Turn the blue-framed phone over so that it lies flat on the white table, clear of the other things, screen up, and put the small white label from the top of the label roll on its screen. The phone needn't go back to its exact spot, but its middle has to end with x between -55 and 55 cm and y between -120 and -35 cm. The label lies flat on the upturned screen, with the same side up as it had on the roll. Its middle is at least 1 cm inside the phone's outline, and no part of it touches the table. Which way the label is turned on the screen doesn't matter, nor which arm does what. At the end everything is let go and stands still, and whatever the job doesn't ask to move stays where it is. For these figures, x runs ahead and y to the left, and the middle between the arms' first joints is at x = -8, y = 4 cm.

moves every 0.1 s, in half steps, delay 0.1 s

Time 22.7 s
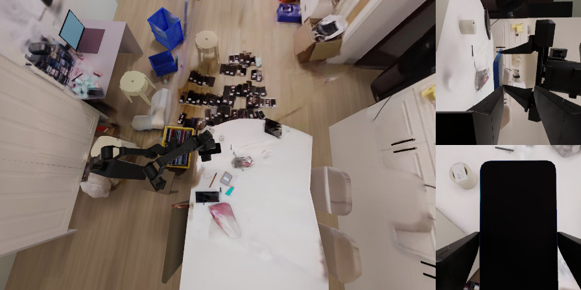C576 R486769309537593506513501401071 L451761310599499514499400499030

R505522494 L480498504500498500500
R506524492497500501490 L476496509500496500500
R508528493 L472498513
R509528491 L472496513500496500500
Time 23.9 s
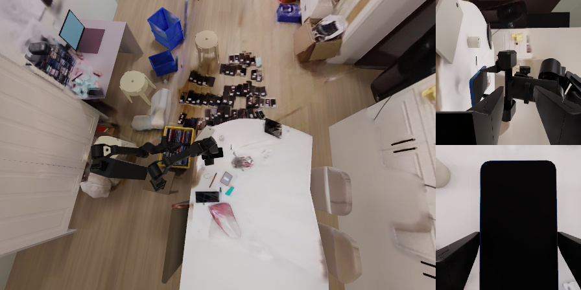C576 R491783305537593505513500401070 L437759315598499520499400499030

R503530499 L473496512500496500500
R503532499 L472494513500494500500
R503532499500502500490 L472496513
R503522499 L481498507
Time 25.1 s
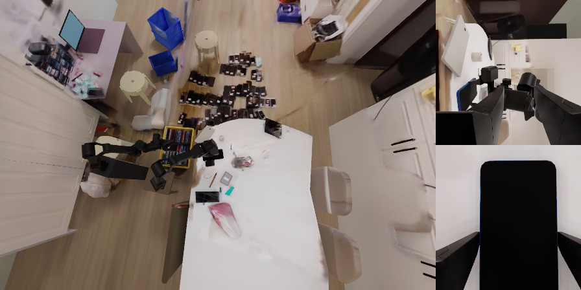C576 R491794304537593505513500401072 L424757321596499527500400499030

R499502502500500500512
hold
hold
hold
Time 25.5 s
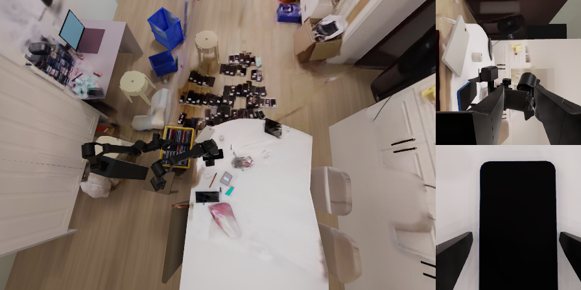C576 R491794304537593505513500401085 L424757321596499527500400499030

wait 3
R500486500
R501476498
R500476500
R501478498
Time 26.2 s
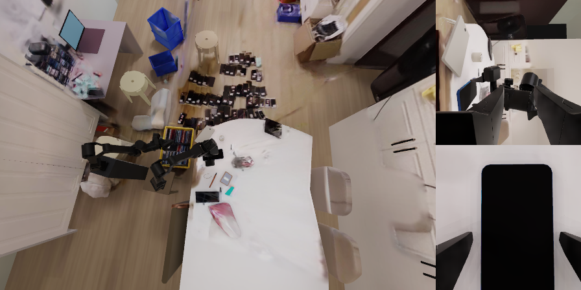C576 R491791304537593505513500401085 L424757321596499527499400499030

R500478500
R500478500
R500480500
R498482499
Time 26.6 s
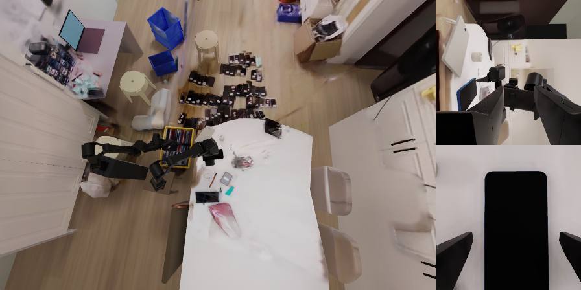C576 R491788304537593505513500401085 L424757321596499527499400499030

R500484500
R500488500
R500488500
R500488500
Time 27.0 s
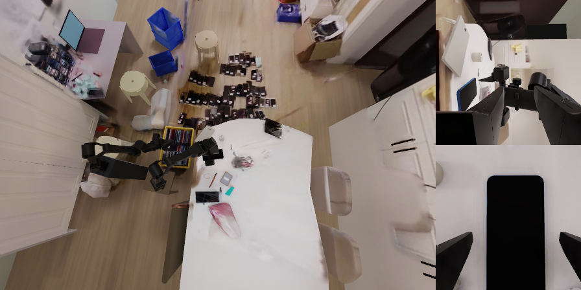C576 R491785304537593505513500401085 L424757321596499527499400499030

R500488500
R500490500
R500490500
R500490500
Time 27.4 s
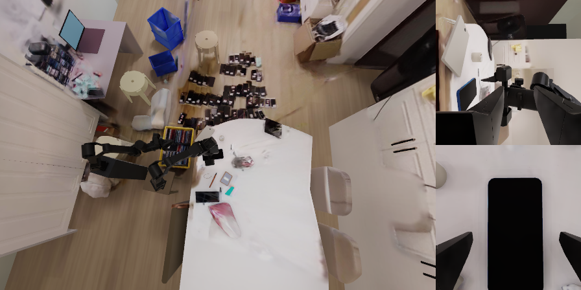C576 R491783304537593505513500401085 L424757321596499527499400499030

R500490500
R498490499
R500490500
R500490500
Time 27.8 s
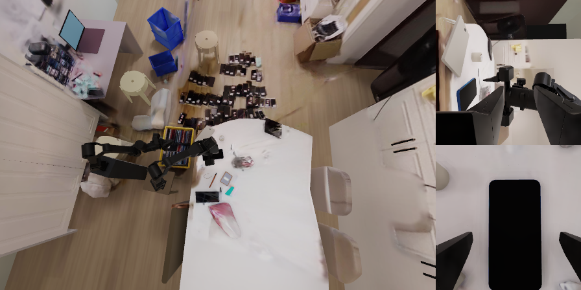C576 R491781304537593505513500401085 L424757321596499527499400499030

R500488500
R500488500
R502490501
R500496500
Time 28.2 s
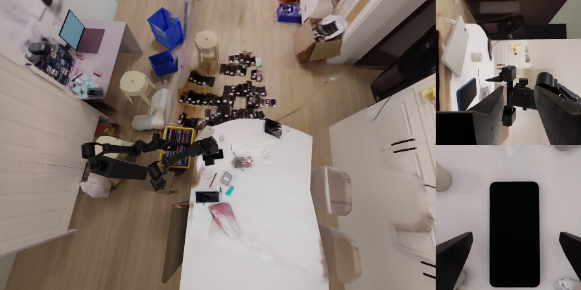C576 R491779304537593505513500401085 L424757321596499527499400499030

hold
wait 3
R506496511500496500500
R523490546501484498500
R542482585503472495500
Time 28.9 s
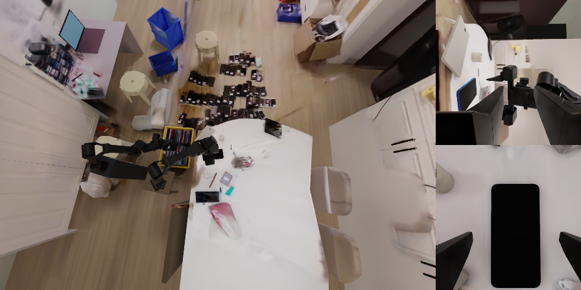C576 R493778306537593506514500401085 L424757321596499527499400499030

R548484612502464492500
R545484618502464492500
R535490602502468492500
R517496567503478495500
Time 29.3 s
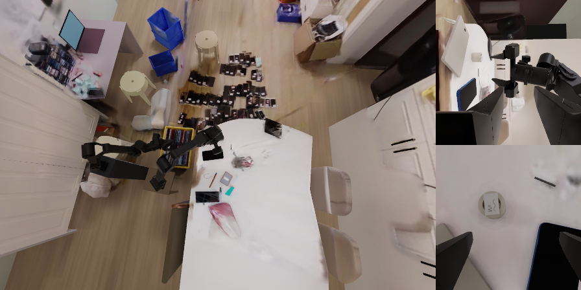C576 R501776327539591516537500407085 L424757321596499527499400499030

R507500528501490498500
R502500505
hold
hold
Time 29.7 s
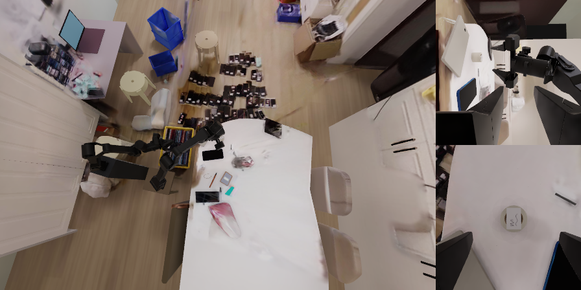C576 R503776333539590519544500410085 L424757321596499527499400499030

hold
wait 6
R509510504500500500460
R516516508500500500460
R517522510500500500460
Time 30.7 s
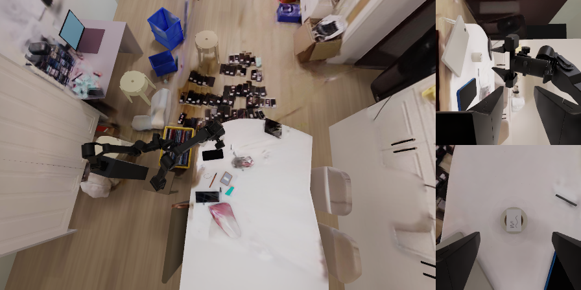C576 R504777334539590519544500410059 L424757321596499527499400499030

R517520510500500500479
R517518510
R518520508
R511520505
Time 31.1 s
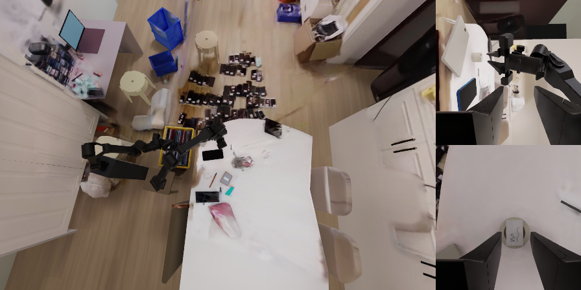C576 R507781335539590519543500410027 L424757321596499527499400499030

R506520501
R500516500
R500514500
R500510500
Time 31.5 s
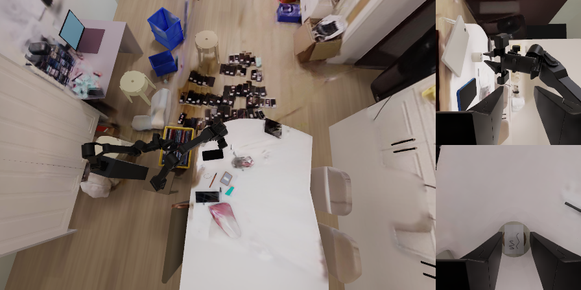C576 R508785336539590519543500410026 L424757321596499527499400499030

R502504501
hold
hold
R500500500501500498488
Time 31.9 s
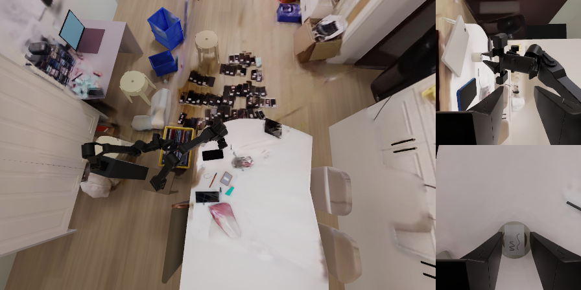C576 R508786336539590519543500410026 L424757321596499527499400499030

R500500500500500500488
hold
hold
hold
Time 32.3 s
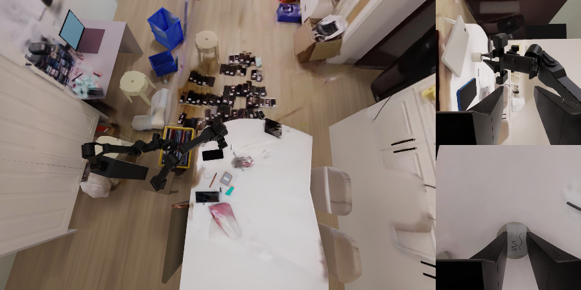C576 R509785336539590519543500410017 L424757321596499527499400499030

hold
R498492499
R498480499
R501472498
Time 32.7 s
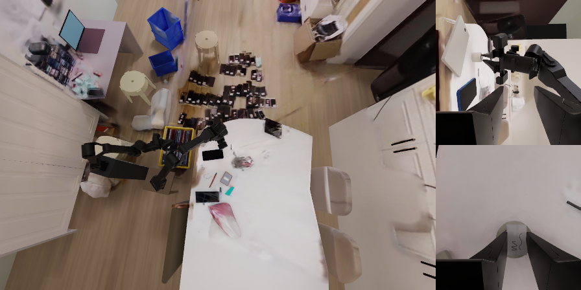C576 R508785336539590519543500410017 L424757321596499527499400499030

R500470500
R498470499
R498468499
R500468500
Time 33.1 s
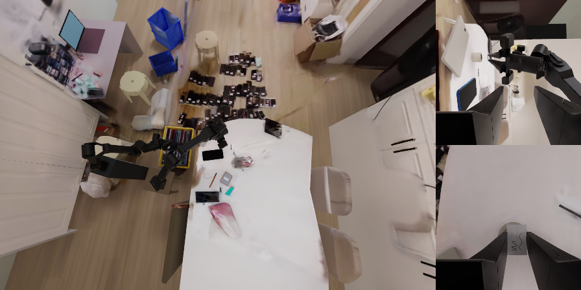C576 R508779336539590519543500410017 L424757321596499527499400499030

R500480500
R500490500
hold
hold
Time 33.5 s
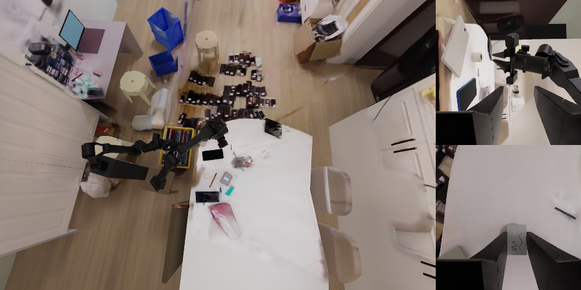C576 R508775336539590519543500410017 L424757321596499527499400499030

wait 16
R500500496
R496502485
R492504470500498500500
R486504454
R479510440500496500500
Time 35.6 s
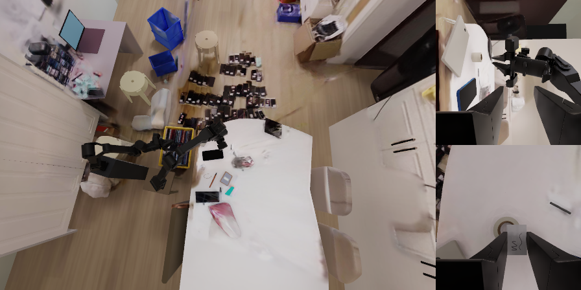C576 R507776331539590519544500410017 L424757321596499527499400499030

R473512430500494500500
R465516427
R459520426498496499500
R455522431
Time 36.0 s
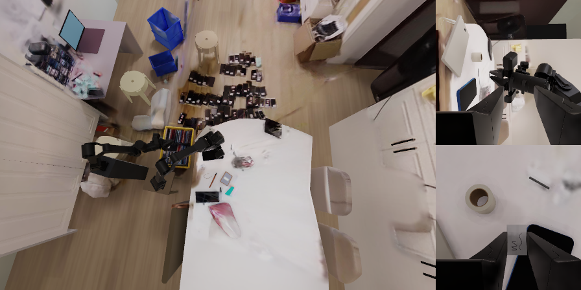C576 R501778317538590520546500411017 L424757321596499527499400499030

R455522435500496500500
R457520445
R466518458
R479512475500498500500
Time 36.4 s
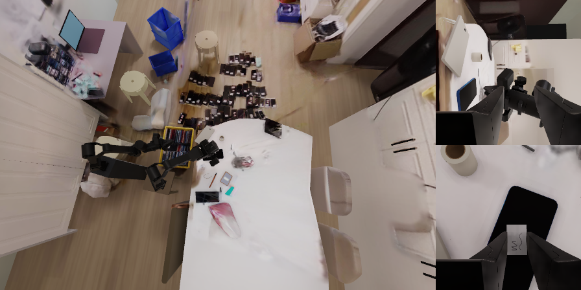C576 R492782305538590521548500413017 L424757321596499527499400499030

R491504491
hold
hold
hold
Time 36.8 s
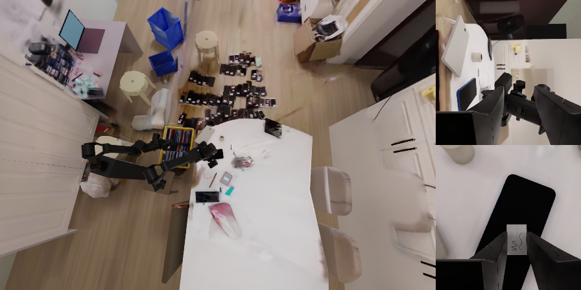C576 R490783303538590521549500413017 L424757321596499527499400499030

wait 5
R502512501
R504524502
R505530504
R505530504
R504524502
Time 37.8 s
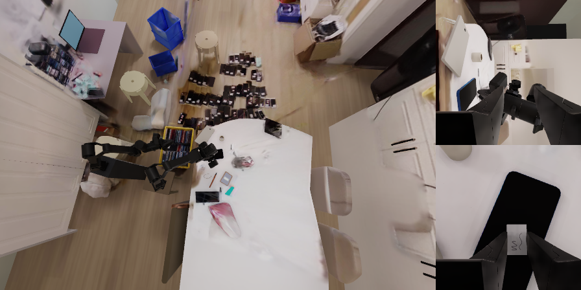C576 R491787304538590521549500413017 L424757321596499527499400499030

R504520502
R502518501
R500516500
R500512500
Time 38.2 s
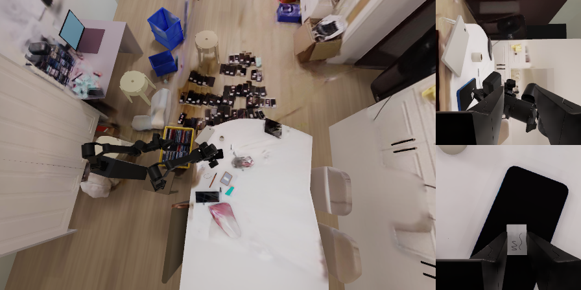C576 R491791304538590521549500413017 L424757321596499527499400499030

R500506500
hold
R500500500500500500518
R500502500500500500518
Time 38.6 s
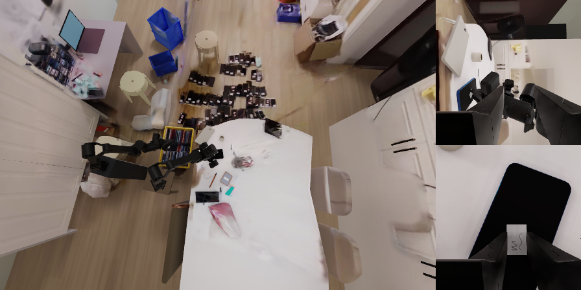C576 R491792304538590521549500413021 L424757321596499527499400499030

R500502500500500500508
hold
hold
hold
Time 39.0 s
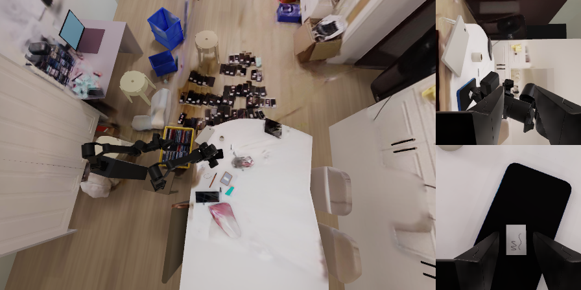C576 R491792304538590521549500413033 L424757321596499527499400499030

hold
R496488498500500500517
R496474498500500500517
R497474497500500500506
R496474498
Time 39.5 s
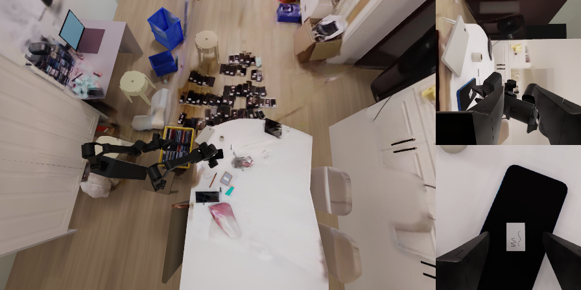C576 R491789304537590521549500413050 L424757321596499527499400499030

R496472498
R495470497
R495470496
R495468496
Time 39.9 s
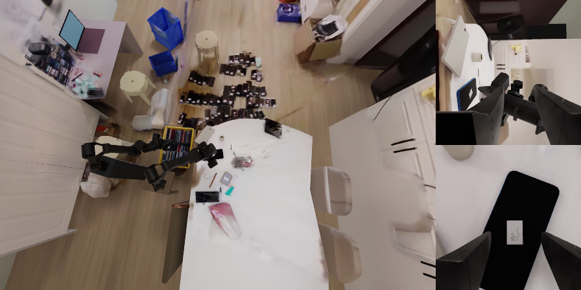C576 R490784303537590521549500413049 L424757321596499527499400499030

R496478498
R498478499
R497474497
R495468496
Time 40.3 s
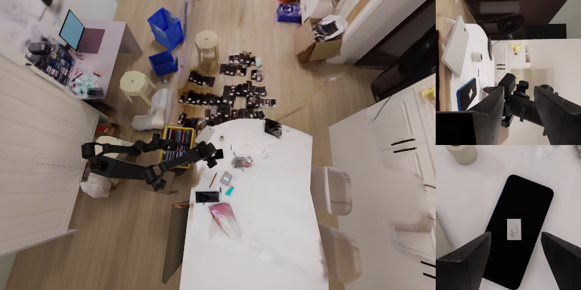C576 R489779303537590521549500413049 L424757321596499527499400499030

R495468497
R495470497
R499480497
R501492498
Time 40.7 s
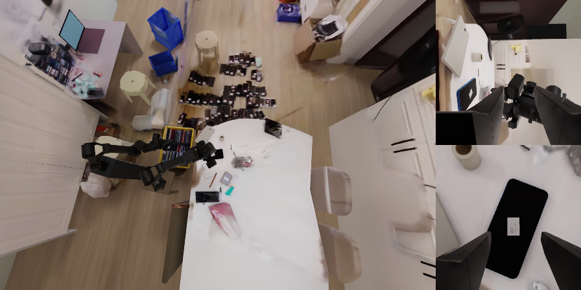C576 R488774302537590521549500413049 L424757321596499527499400499030

hold
hold
hold
hold
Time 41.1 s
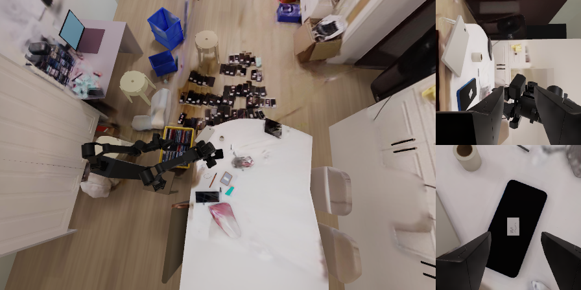C576 R488773302538590521549500413049 L424757321596499527499400499030

hold
hold
hold
hold
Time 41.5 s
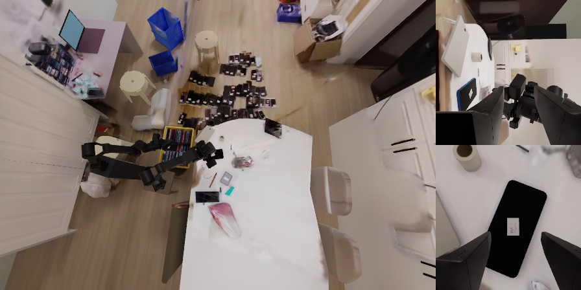C576 R488773302538590521549500413049 L424757321596499527499400499030

hold
hold
hold
hold
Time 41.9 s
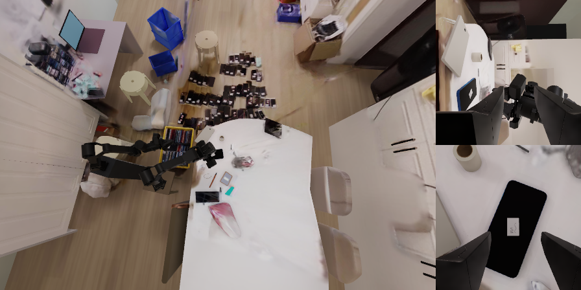C576 R488773302538590521549500413049 L424757321596499527499400499030

done
